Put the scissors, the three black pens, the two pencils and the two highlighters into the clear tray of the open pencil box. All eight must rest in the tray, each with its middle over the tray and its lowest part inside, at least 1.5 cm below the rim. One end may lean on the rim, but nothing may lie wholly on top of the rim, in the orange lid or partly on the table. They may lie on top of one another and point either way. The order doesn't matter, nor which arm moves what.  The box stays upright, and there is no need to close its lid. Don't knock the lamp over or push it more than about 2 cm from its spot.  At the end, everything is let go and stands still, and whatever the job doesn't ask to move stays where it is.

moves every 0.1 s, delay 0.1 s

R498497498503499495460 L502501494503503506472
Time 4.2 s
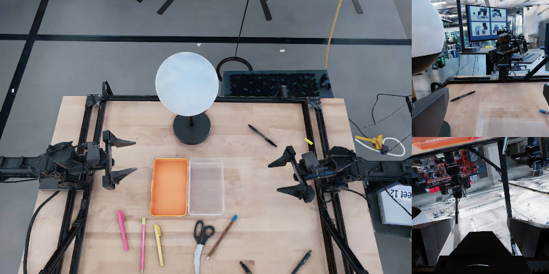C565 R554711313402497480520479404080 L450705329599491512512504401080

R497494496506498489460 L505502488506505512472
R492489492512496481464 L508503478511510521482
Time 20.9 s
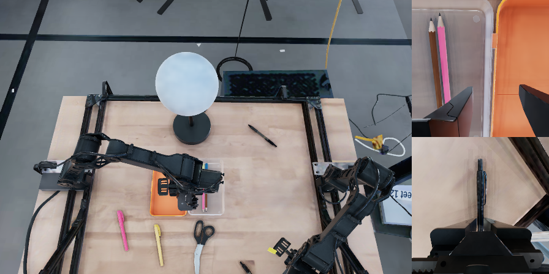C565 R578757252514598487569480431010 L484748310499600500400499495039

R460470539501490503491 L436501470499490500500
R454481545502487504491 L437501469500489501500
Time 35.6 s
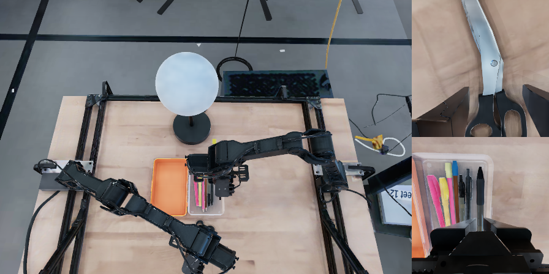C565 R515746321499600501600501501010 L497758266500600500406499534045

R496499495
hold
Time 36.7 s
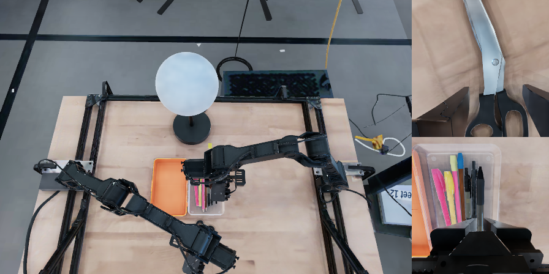C565 R512748319499600501600502499009 L498760267500600501406500534045

R499525500 L500512500
R499519500 L500505500500500500460
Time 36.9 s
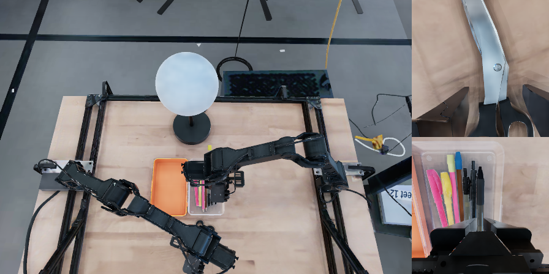C565 R512752319499600501600501499009 L498763267500600501406499534045

R500513500 L500502500500500500460
R500506500499500500514 L500502500500500501467
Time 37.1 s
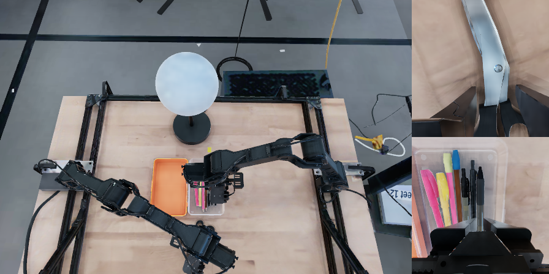C565 R512756319499600501600501499009 L498763267500600500406500534028

R501503500499500499512 L500501500500500501478
R500501500500500499510 L500501500500500500478
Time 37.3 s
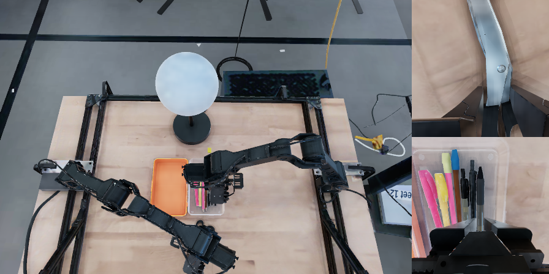C565 R512757320499600501600501499015 L498763267500600500406500534023

R500500499 L500501501500500500478
R501489500 L499502501
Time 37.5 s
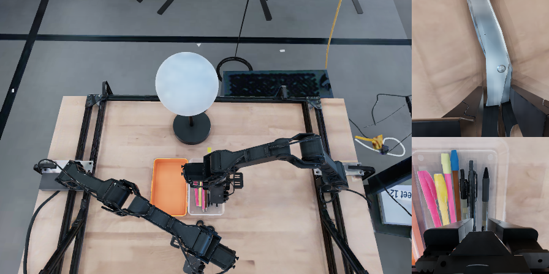C565 R512757320499600501600501499020 L498763267500600500406500534023

R502479501
R512470507500500501515 L499490500
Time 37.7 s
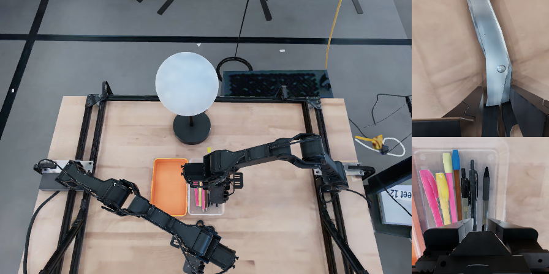C565 R512755319499600501600501499020 L498763267500600500406500534023

R523468513500500500515 L499478501
R538481523500500500510 L501463503499500498490
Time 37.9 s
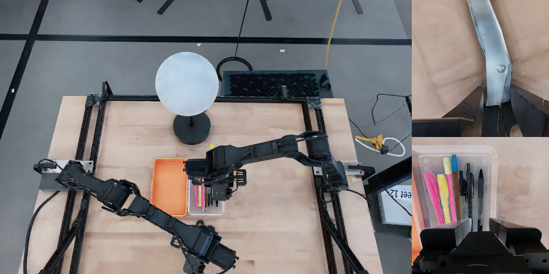C565 R515748321499600501600501499030 L498762267499600501406499534023

R548494529 L502454504498499496490
R553501533 L503466516499497498490
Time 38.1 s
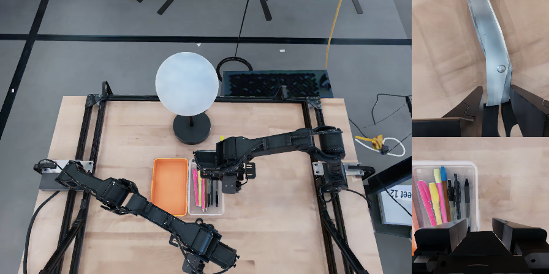C565 R524745326499600501600501498035 L497755267500600500406499534023

R553500533 L503482528500495501490
R552501531501499499500 L506495548501488502490
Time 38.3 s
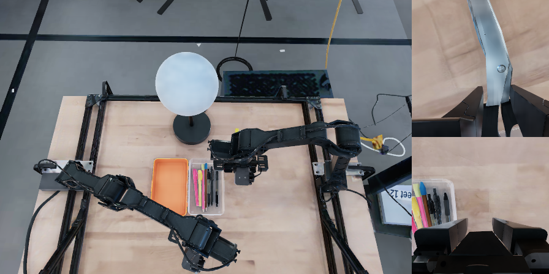C565 R535745333499600501600501498035 L498749271500600500405500531023

R550502530 L508496560500483500490
R538501523 L509498567500480499490
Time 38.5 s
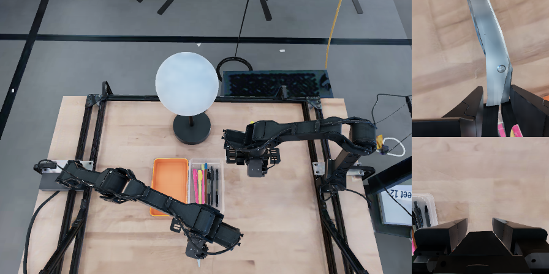C565 R545745339499600501600501499035 L499748281498600501403498523023

R528500517 L509497568499478499490
R513499508 L508497565500480499490
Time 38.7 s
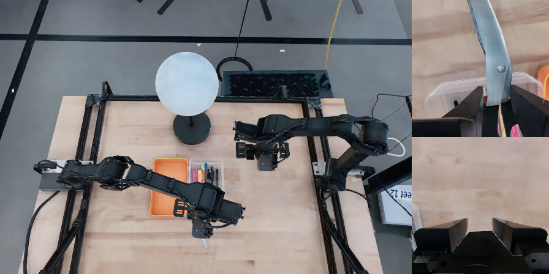C565 R552745343500600501600500499035 L501749295498600500400498509023

R504500503 L508497564500481499490
L506497549500488499490
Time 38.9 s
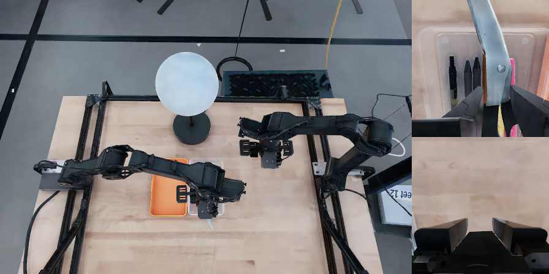C565 R555745345500600501600500499035 L502748308498600500400498494023

L505496537500493499490
L503496517
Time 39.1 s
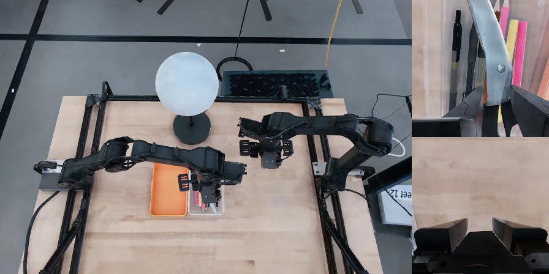C565 R555745345499600501600501500035 L503748318498600500401498486023

L502497505
L501498499
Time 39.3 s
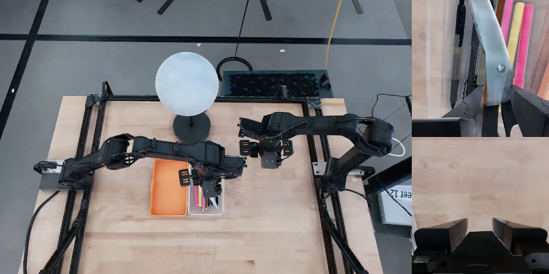C565 R555745345499600501600501500035 L503748321498600500401498485023

L501497499
L501497500
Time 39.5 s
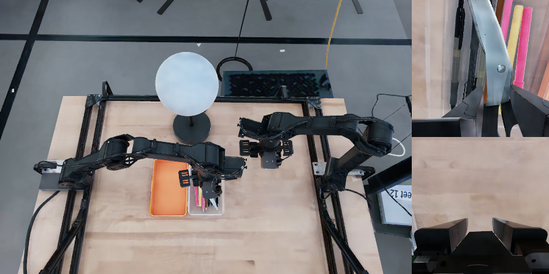C565 R555745345499600501600501500035 L503748320498600500401498486023

L501497500
L501498500
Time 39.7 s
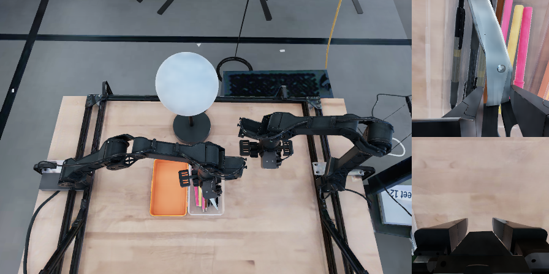C565 R554745345499600501600501500035 L503748320498600500401499486023

hold
hold
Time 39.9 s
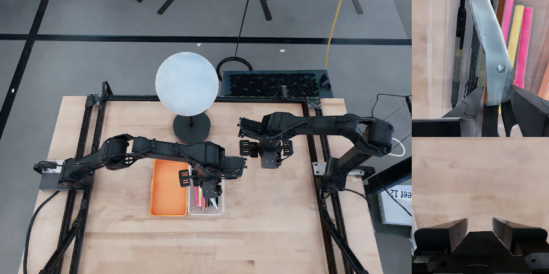C565 R554745345499600501600501500035 L504748320499600500401499486023

hold
hold
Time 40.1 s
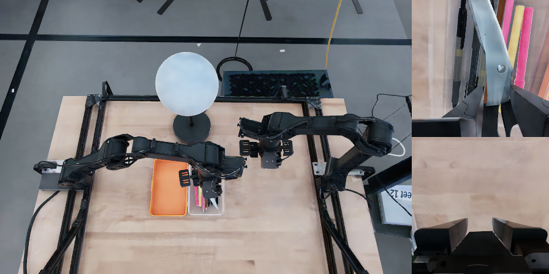C565 R554745345499600501600501500035 L504748320499600500401499486023

L500508501
L501517502
L501523501
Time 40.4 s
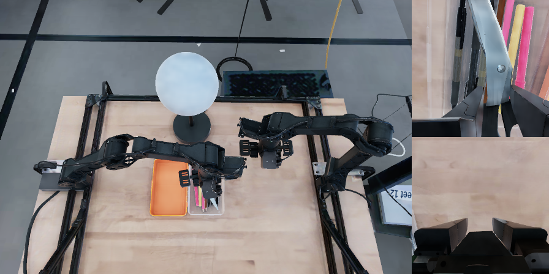C565 R554745345499600501600501500035 L504749321499600500401499485023

L501524500
L500518500
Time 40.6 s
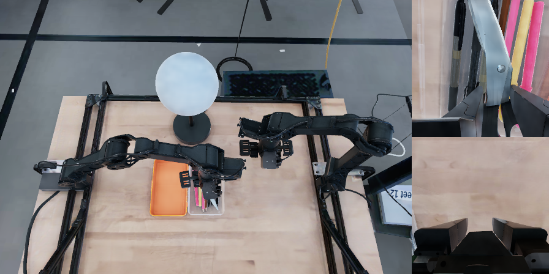C565 R554745345499600501600501500035 L504754321499600500401499485023

L500512499
L500505499500500500514
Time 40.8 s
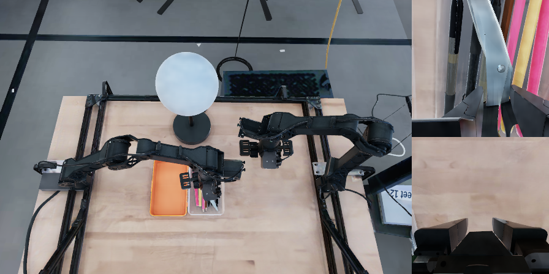C565 R554745345499600501600501500035 L504757321499600500401499485023

L500503499500500500513
L500501500500500500511
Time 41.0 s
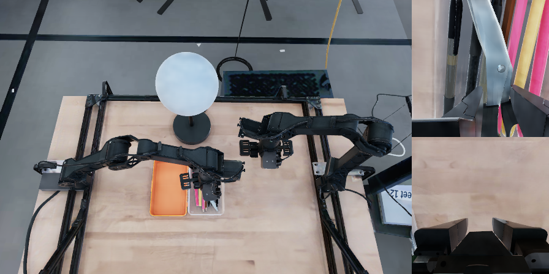C565 R554745345499600501600501500035 L504758321499600500401499485028

L500500500
L498488499
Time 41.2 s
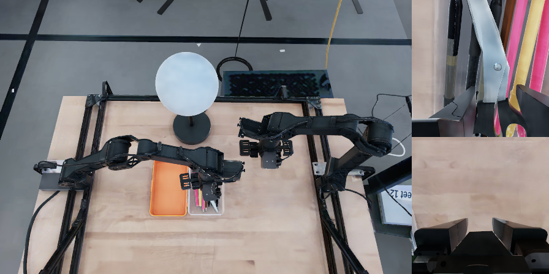C565 R554745345499600501600501500035 L504758321499600500401499485034

L497477499
L484470500
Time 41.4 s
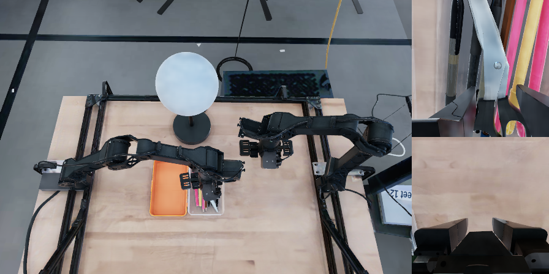C565 R554745345499600501600501500035 L504756321499600500401500485034

L471470501
L453483501
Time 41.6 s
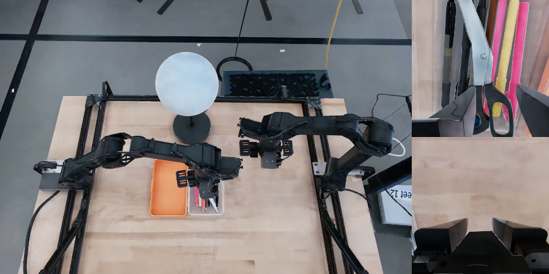C565 R554745345499600501600501500035 L499749321499600500401499485034

L441495500
L438503500
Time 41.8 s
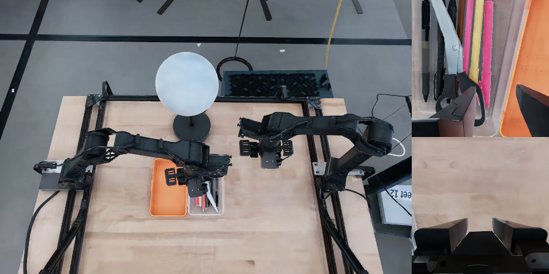C565 R554745345499600501600501500035 L489746321499600500401499485034

L441502500
L454501500
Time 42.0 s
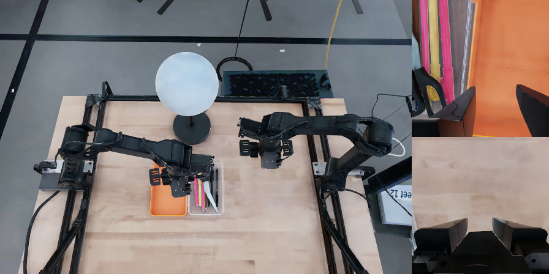C565 R554745345499600501600501500035 L477746321499600500401499485034

L467501500
L484500500
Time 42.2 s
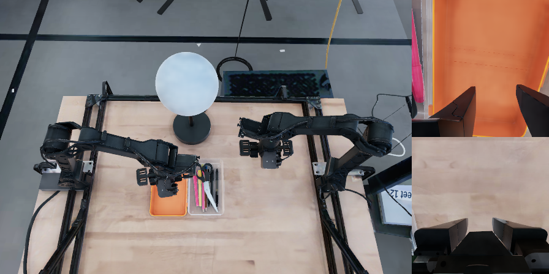C565 R554745345499600501600501500035 L469746321499600500401499485034

L495501500
hold
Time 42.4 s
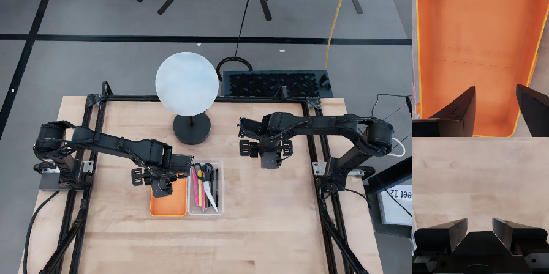C565 R554745345499600501600501500035 L466746321500600500401500485034

hold
hold
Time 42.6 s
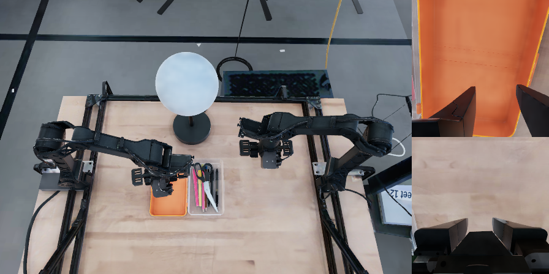C565 R554745345499600501600501500035 L466746321500600500401500485034

hold
hold
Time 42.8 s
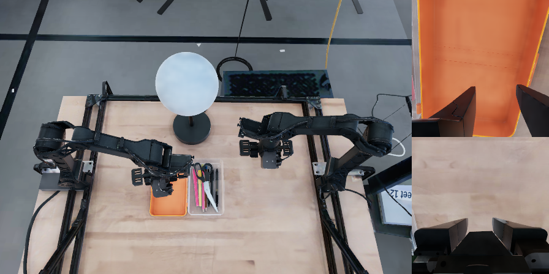C565 R554745345499600501600501500035 L466746321500600500401500485034

hold
hold
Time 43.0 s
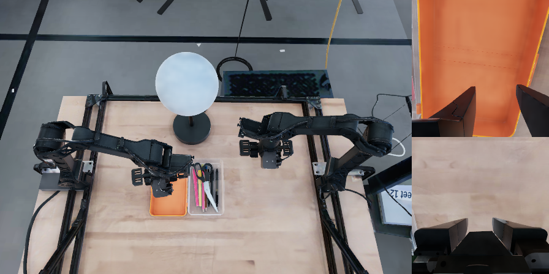C565 R554745345499600501600501500035 L466746321500600500401500485034

hold
hold
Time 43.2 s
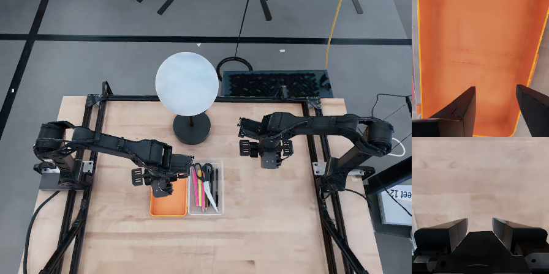C565 R554745345499600501600501500035 L466746321500600500401500485034

hold
hold
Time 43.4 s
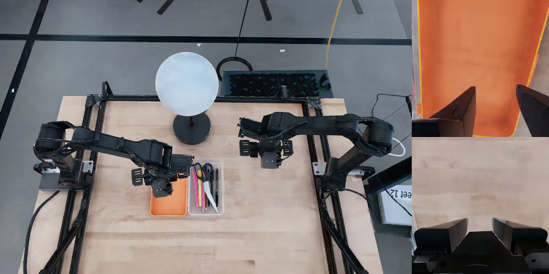C565 R554745345499600501600501500035 L466746321500600500401500485034

hold
hold
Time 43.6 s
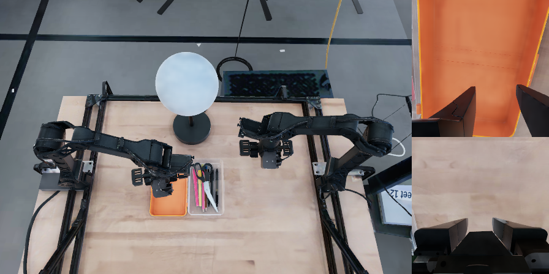C565 R554745345499600501600501500035 L466746321500600500401500485034

done
